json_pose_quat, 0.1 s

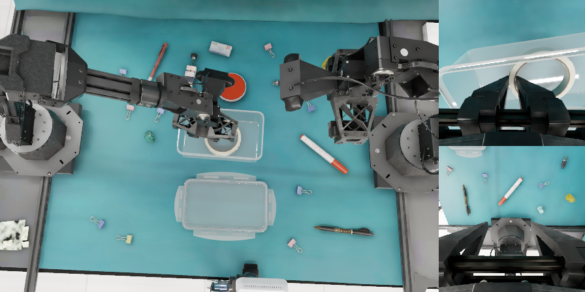R -3 -199 313, -1 -1 -100, 100 1 -1, 64. L 25 47 27, 0 -1 -100, -19 -98 1, 8. Camera -237 -1 969, 24 1 -97, 4 -100 0
{"right": {"position": [-0.003, -0.199, 0.313], "rotation": [0.001, -0.702, -0.712, 0.008], "gripper": 0.064}, "left": {"position": [0.025, 0.047, 0.027], "rotation": [0.003, 0.995, -0.096, 0.000], "gripper": 0.008}}

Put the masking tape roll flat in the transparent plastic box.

{"left": {"position": [0.025, 0.052, 0.020], "rotation": [-0.005, 0.995, -0.095, -0.001], "gripper": 0.000}}
